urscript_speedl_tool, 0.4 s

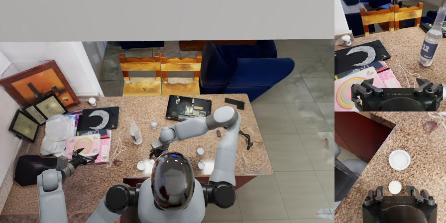R -96 1254 422, -37 90 -22, -53 -1 85, 53. L -454 1099 435, 29 60 75, 94 -1 -35, 102. Camera 1272, 0 84 55, 100 0 0

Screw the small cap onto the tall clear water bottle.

speedl(in_tool([0.015, -0.001, -0.036, 0.00, 0.00, 0.00]), a=5) # right
rq_move(21) # right
speedl(in_tool([0.000, 0.000, 0.000, 0.00, 0.00, 0.00]), a=5) # left
rq_move(0) # left
